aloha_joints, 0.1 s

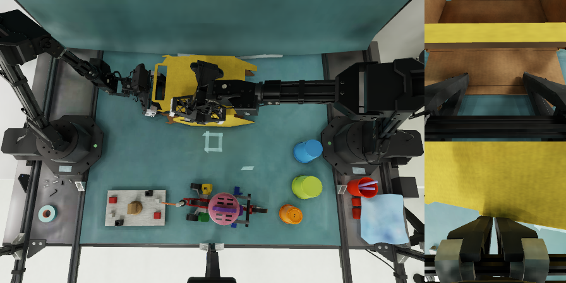R joints -7 24 -6 2 51 85, 63 65 115, 2 34 -94, -5 -94 -35, 0. L joints 53 27 56 58 -61 -7, 174 138 14, -3 -91 -41, -100 4 0, 66. Camera -152 -1 784, 21 0 -98, 0 -100 0
[0.922, 0.463, 0.972, 1.004, -1.073, -0.121, 0.99, -0.124, 0.427, -0.102, 0.033, 0.893, 1.479, 0.00]

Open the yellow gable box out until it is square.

[0.924, 0.441, 0.978, 1.020, -1.045, -0.148, 0.99, -0.097, 0.396, -0.074, 0.023, 0.894, 1.500, 0.00]
